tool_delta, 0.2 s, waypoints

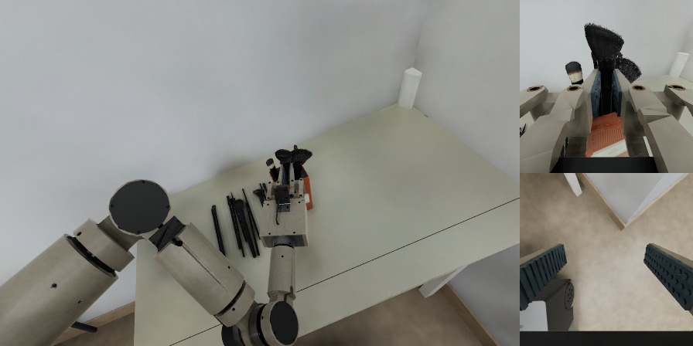R 460 841 -102, 14 95 29, 93 -2 -38, 76. L -41 439 363, 8 14 99, 100 -3 -8, 12. Base. Head 25 53. Camera 607, -18 75 63, 97 23 0

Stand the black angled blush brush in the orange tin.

R500500500 L491500501500500500511 B500500500 E498500
